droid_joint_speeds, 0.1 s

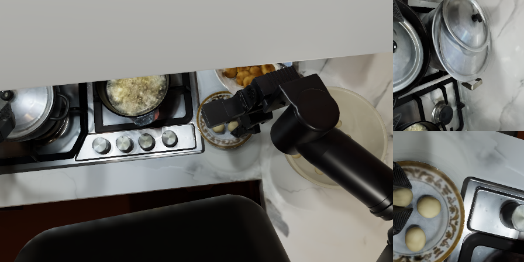R joints -12 -38 40 -111 42 28 83, 324 -151 34, -5 19 -98, 97 26 0, 25. L joints 19 8 29 -153 -14 70 -55, 377 340 259, 79 -20 -57, -25 -97 0, 103. Camera 142 -36 874, 21 -2 -98, -10 -99 0

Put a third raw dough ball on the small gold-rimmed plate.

[0.00, 0.01, 0.01, 0.03, 0.00, 0.00, -0.02, 0.78, 0.00, 0.00, 0.00, 0.00, 0.00, 0.00, 0.00, 0.00]
